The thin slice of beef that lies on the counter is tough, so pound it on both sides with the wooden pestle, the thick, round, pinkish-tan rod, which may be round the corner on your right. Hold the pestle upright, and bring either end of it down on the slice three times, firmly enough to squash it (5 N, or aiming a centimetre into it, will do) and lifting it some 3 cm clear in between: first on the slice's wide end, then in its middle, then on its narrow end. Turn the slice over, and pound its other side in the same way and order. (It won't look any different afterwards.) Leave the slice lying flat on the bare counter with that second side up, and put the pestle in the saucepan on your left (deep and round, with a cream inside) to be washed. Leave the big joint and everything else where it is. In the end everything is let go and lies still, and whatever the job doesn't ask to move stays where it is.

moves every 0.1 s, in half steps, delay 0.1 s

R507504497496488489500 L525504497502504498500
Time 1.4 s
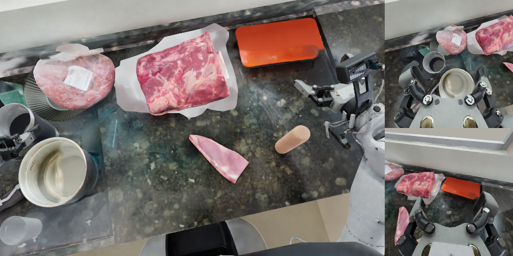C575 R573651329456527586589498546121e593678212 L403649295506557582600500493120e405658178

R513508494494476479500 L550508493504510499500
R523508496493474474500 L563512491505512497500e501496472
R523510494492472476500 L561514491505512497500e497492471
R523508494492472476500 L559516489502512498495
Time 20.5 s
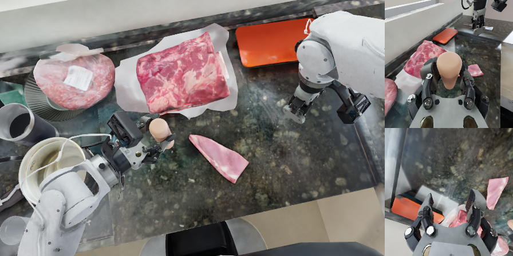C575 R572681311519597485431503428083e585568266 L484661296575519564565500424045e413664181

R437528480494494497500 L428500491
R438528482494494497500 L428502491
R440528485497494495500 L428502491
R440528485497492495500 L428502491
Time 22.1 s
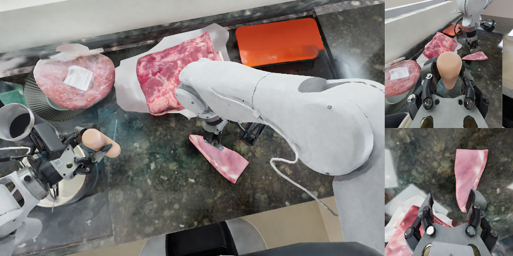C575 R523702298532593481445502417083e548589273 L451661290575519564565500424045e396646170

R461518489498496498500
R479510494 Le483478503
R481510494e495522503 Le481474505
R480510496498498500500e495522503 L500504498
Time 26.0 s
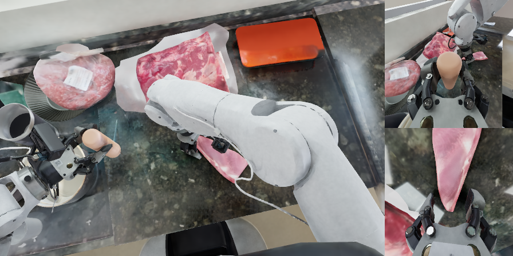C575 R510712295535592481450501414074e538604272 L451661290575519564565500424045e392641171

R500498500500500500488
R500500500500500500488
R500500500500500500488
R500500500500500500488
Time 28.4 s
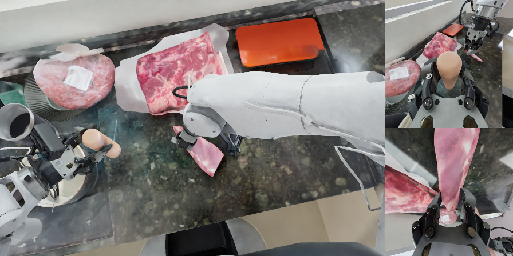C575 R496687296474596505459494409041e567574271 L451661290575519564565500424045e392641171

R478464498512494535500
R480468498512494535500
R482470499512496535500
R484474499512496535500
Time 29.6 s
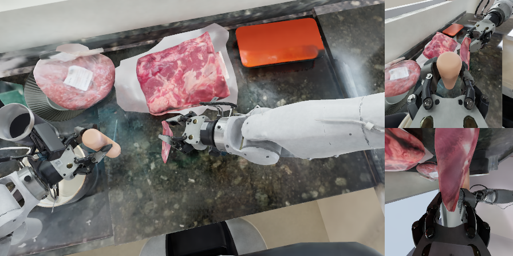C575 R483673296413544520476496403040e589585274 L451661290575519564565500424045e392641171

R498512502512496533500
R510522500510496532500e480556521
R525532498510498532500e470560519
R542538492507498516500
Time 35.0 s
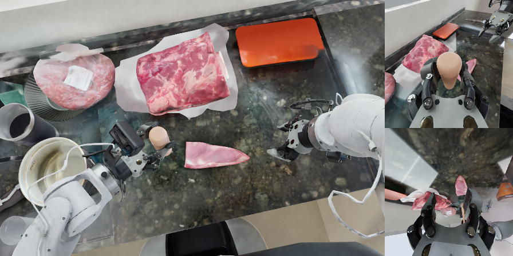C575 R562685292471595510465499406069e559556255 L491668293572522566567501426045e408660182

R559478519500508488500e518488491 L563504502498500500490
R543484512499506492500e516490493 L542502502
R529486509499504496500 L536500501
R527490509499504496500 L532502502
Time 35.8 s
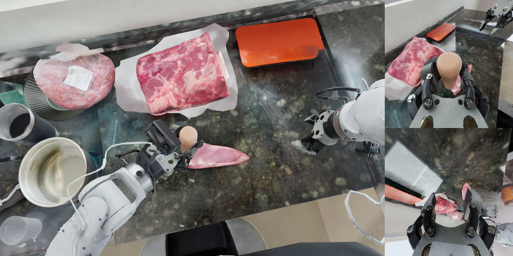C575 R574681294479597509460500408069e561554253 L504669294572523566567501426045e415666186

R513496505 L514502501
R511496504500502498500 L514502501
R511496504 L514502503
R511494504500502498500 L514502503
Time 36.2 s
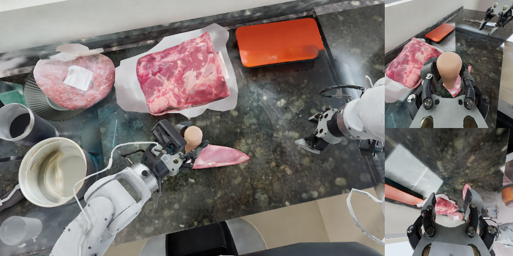C575 R576680295480598509459500409069e561554253 L507669294572523566567501426045e417667187

R507496503 L508500499
R504498503
R504498503
R504498503
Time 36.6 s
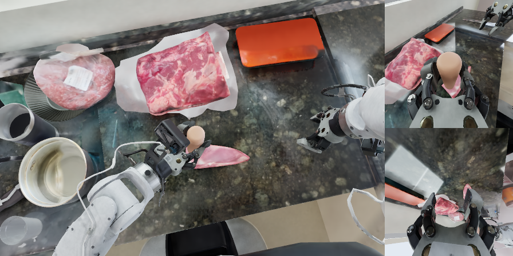C575 R577680295481598509459500409069e561554253 L508670294572524566567501426045e418667188

hold
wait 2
L506518489498498502490
L513538476
L512554478
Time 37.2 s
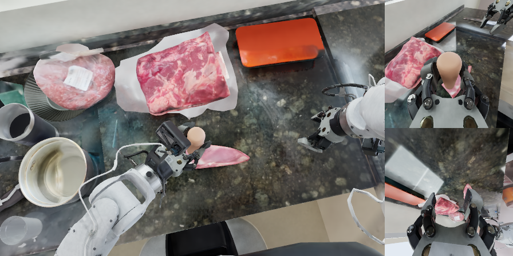C575 R577680295481598509459501409069e561554253 L509673292571524566568501427045e418667186

L502564488
L497550495
L497536493
L497486495493500503490
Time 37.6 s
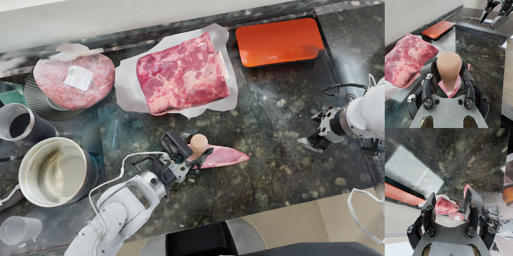C575 R577680295481598509459501409069e561554253 L510678291571521567568501427045e419668185

L498438500493500505490
L529412499
L550410503
L566462496
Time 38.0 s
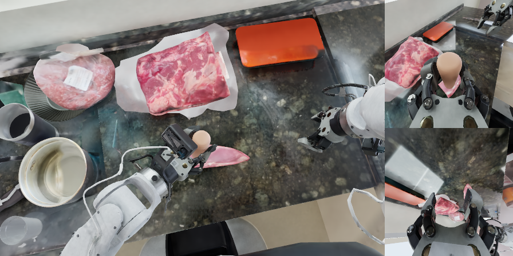C575 R577680295481598509459501409069e561554253 L514666291570526566568500427045e422669188

L569504499
L552524495
L529540497
L514560501
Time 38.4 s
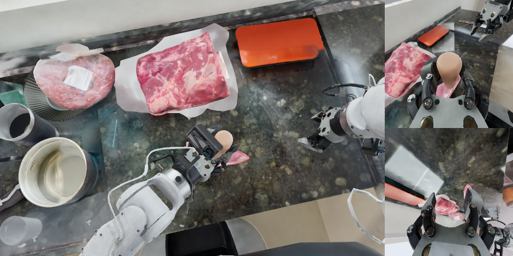C575 R577680295481598509459501409069e561554253 L524668291571524566568501427045e428672191

L507552497
L503548496
L499554496
L497550493
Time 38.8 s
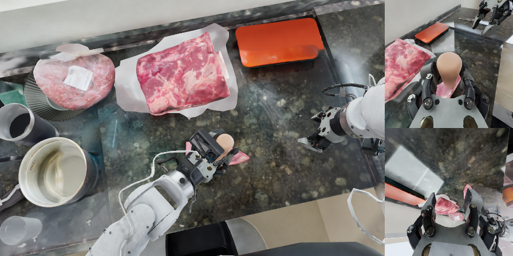C575 R577680295481598509459501409069e561554253 L525677291571523566568501427045e428672189

L495538493
L497486495495500503490
L500438500493500505490
L526412501
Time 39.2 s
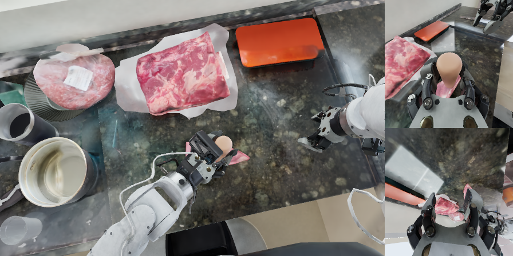C575 R577680295481598509459501409069e561554253 L525675290571527566568499427045e430672190

L546408503
L562464495
L568508496
L547524497
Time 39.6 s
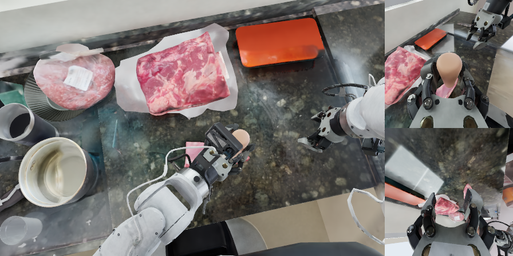C575 R577680295481598509459501409069e561554253 L536665290570525566569500427045e436674195

L523538498
L510560502
L507554497
L501550494
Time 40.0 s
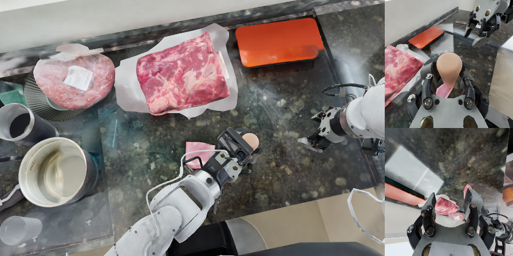C575 R577680295481598509459501409069e561554253 L539674290571525566568500427045e438674194

L497554495
L495552495
L497536495
L498486498497500506490
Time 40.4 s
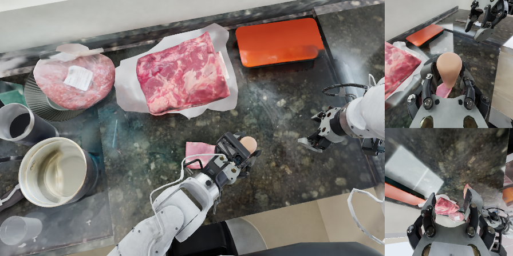C575 R577680295481598509459501409069e561554253 L539678290571522567568500427045e438674193

L498438500495500505490
L502442502
L501466504
hold
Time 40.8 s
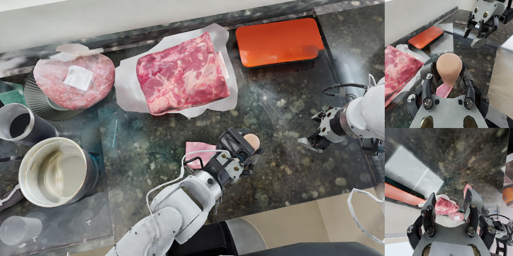C575 R577680295481598509459501409069e561554253 L539670290571525566568500427045e439674195

hold
hold
L475470502
L451442499497500504490
L439440501
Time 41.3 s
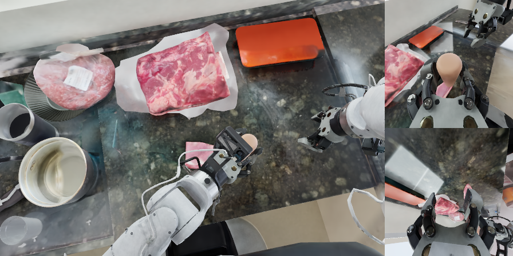C575 R577680295481598509459501409069e561554253 L535665289571527565568499427045e437674195

L437456500500498502490
L433472500497496504490
L433472500499498504490
L433478498497498506490
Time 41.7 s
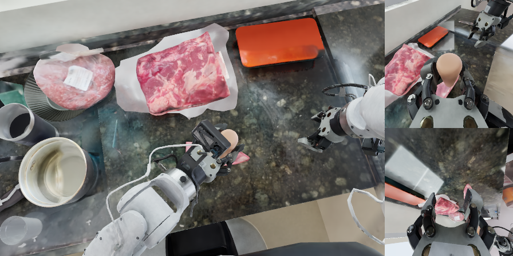C575 R577680295481598509459501409069e561554253 L520657289569530566569499428045e428671194

L431482499497498506490
L431480499497498504490
L429484501497496504490
L429484499497498504490
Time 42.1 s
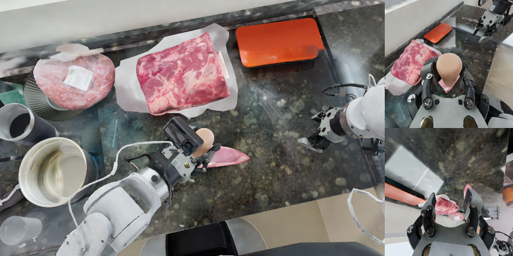C575 R577680295481598509459501409069e561554253 L508654288568533565570499428045e421669192

L429486499497498506490
L427486501499496506490
L429486499497496506490
L429490499497498506490
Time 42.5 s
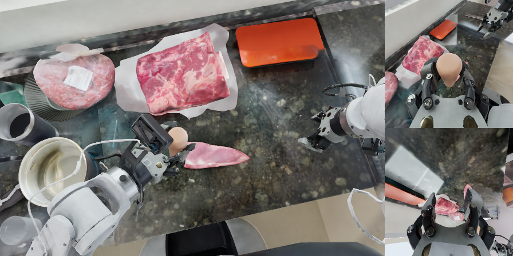C575 R577680295481598509459501409069e561554253 L492651287566537565570499429045e412664188

L429488501497498506490
L427492501497496506490
L427490501497496506490
L427494499497496506490
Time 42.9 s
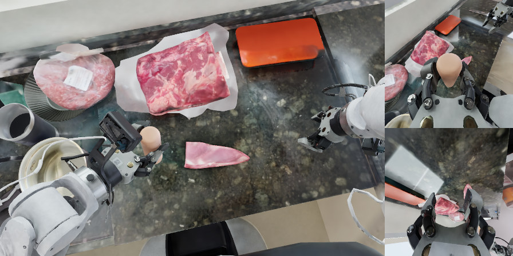C575 R577680295481598509459501409069e561554253 L480649287565541565571499430045e407660185

L425496500497496506490e480482474
L425500500495498503490e482482474
L424498502495496503490
L422500502497496506490
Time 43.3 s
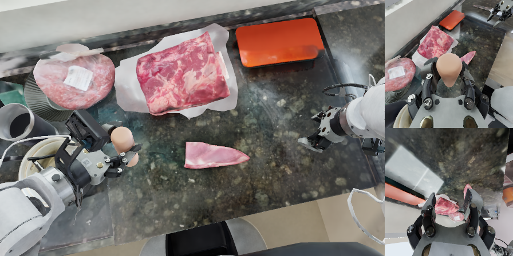C575 R577680295481598509459501409069e561554253 L464647286563544564572500430045e401654179

L425502500497496506490
L425504500495496505490
L425504498495496505490
L423502498495496505490
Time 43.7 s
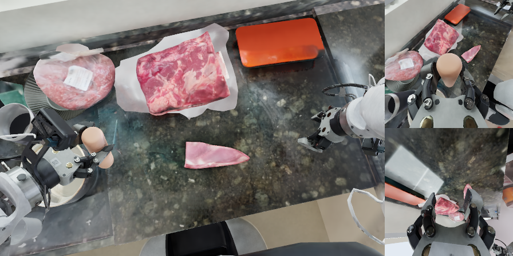C575 R577680295481598509459501409069e561554253 L450648286560548564573500431045e398650175

L425502498495496503490
L425502500495496503490
L425504500495498505490
L431502499497498506490
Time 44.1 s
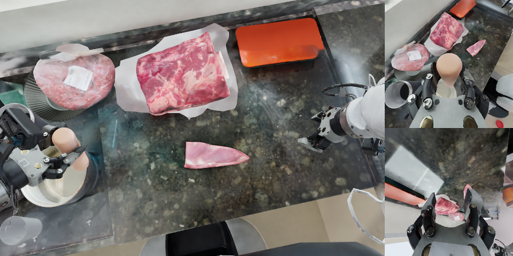C575 R577680295481598509459501409069e561554253 L436648285558551563573500432045e395646173

L441502499497496504490
L453502499
L472502499
L476502500498498502490
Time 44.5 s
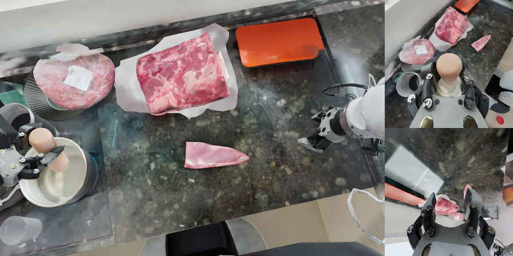C575 R577680295481598509459501409069e561554253 L428648285557553564574500433045e394644172

L476502500
L476500500
L480500498498500502490
L482502499
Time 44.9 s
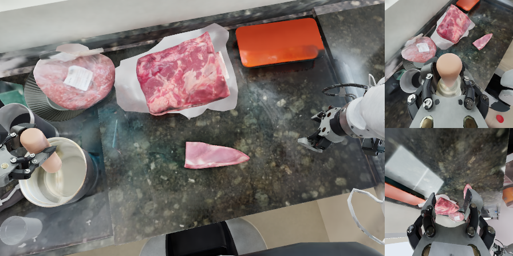C575 R577680295481598509459501409069e561554253 L424648285556554563575500433045e393643172

L484500501
L486500501
L486500499
L486500499
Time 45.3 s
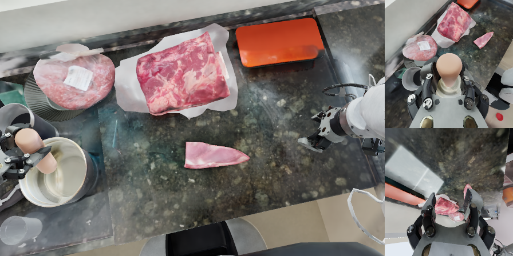C575 R577680295481598509459501409069e561554253 L422648285556554563574500433045e393642172

L492500501
L496500499
hold
hold
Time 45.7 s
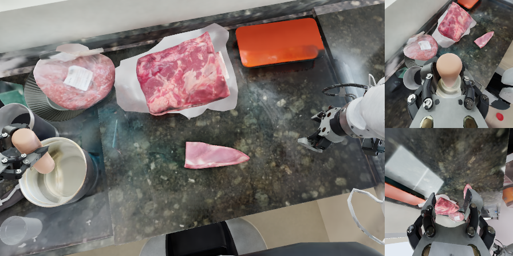C575 R577680295481598509459501409069e561554253 L421648285556554563575500433045e393642172

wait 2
L498530500495498505490
L500558500490498508490
L506570499489500506490
L504568499491500506490
L504568499491500506490
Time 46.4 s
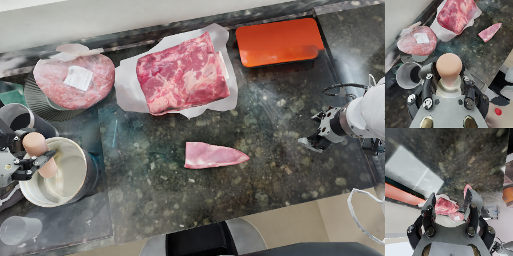C575 R577680295481598509459501409069e561554253 L420661285551562559575501434045e394644172

L504568499491502506490
L504570501491502506490
L504568501491500506490
L506564501491500506490e501502504
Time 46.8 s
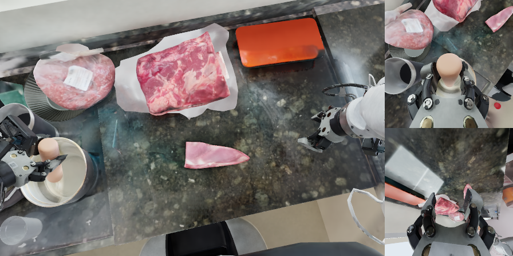C575 R577680295481598509459501409069e561554253 L420677284547570554575501434045e395646173

L506562501491500506490e499500504
L502548498495500505490
L504532501
L502524500
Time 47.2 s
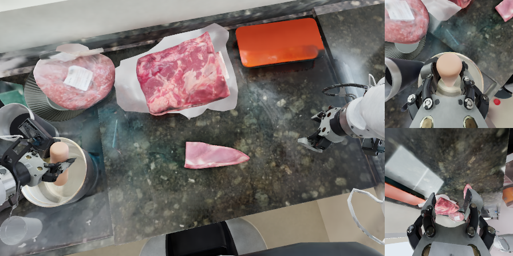C575 R577680295481598509459501409069e561554253 L421685284545573552575501434045e396647173

L502524500e496494497
L502514500498500498523e494490499
L501508496498500500523
L500502500500500500520
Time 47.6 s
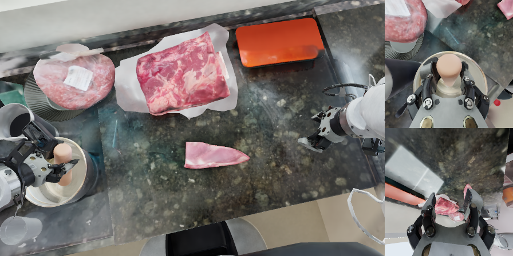C575 R577680295481598509459501409069e561554253 L421688284545573552575500434064e396647173

L500500500500500500505
hold
hold
hold
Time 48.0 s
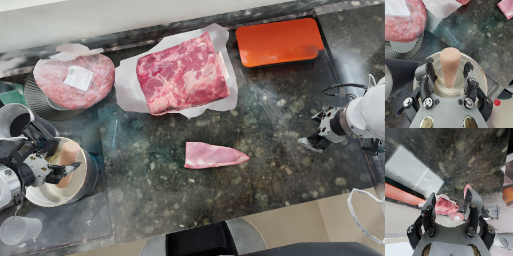C575 R577680295481598509459501409069e561554253 L421688284545573552575500434067e396646172

L490476488
L480452478
L469426470
L468414466
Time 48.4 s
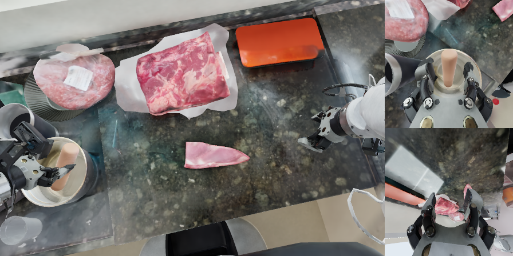C575 R577680295481598509459501409069e561554253 L417676280546572552575499434067e392640169

L469404470
L474402475e477438481
L479410480e480446488
L481422482
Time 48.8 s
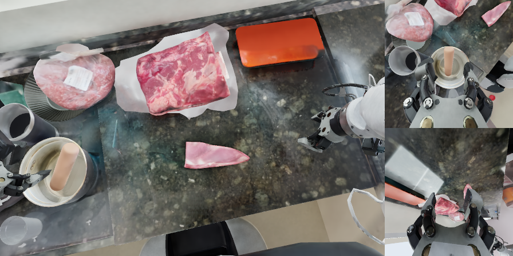C575 R577680295481598509459501409069e561554253 L413659275546572552575499434067e389631166

L490458490
L494488499
hold
hold
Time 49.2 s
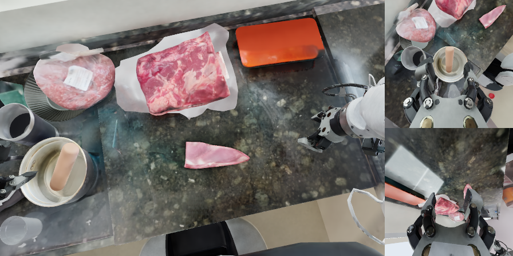C575 R577680295481598509459501409069e561554253 L412653274545572552575500434067e387628166

hold
hold
hold
hold
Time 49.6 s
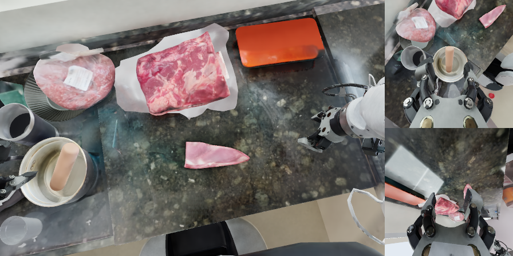C575 R577680295481598509459501409069e561554253 L412653274545572552575500434067e387628166

hold
hold
hold
hold
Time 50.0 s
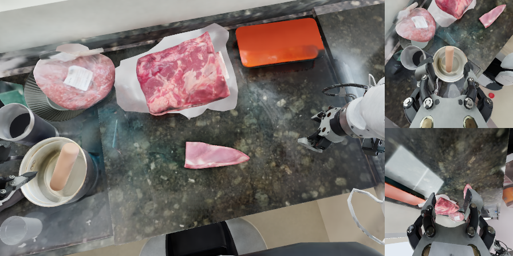C575 R577680295481598509459501409069e561554253 L412653274545573552575500434067e387628166

hold
hold
hold
hold
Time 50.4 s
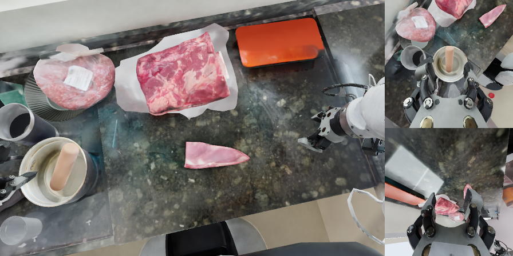C575 R577680295481598509459501409069e561554253 L412653274545573552575500434067e387628166

done
